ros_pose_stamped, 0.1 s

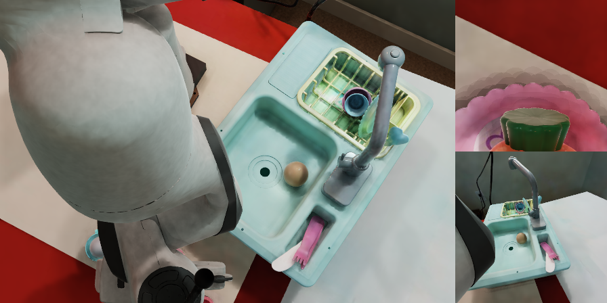R 188 -291 41, -23 3 -97, -86 -47 19, 37. Camera 300 -257 828, -14 25 -96, 87 49 0
pose: {position: {x: 0.1878, y: -0.2908, z: 0.0408}, orientation: {x: 0.852, y: -0.511, z: -0.107, w: 0.046}}
gripper: {position: 0.0367}

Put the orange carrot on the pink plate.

pose: {position: {x: 0.1879, y: -0.2917, z: 0.0288}, orientation: {x: 0.854, y: -0.503, z: -0.117, w: 0.054}}
gripper: {position: 0.0337}
